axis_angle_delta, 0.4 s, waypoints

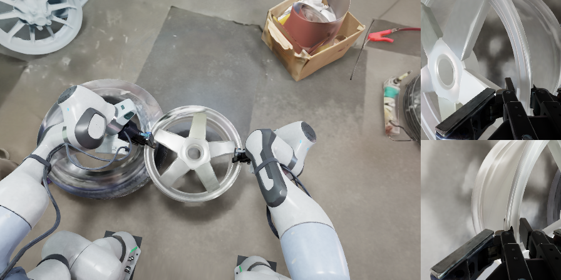R 425 -137 217, -14 51 -85, -2 86 52, 16. L 412 194 285, -8 -49 -87, 0 87 -49, 19. Camera 188 -71 1161, 31 5 -95, 17 -99 0

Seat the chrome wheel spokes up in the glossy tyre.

right position: 0.3 -0.4 3.8; rotation: 0.25 -0.94 -0.23 2.2; gripper: 0.0
left position: 0.0 1.0 0.0; rotation: -0.28 -0.04 0.96 2.0; gripper: 0.0
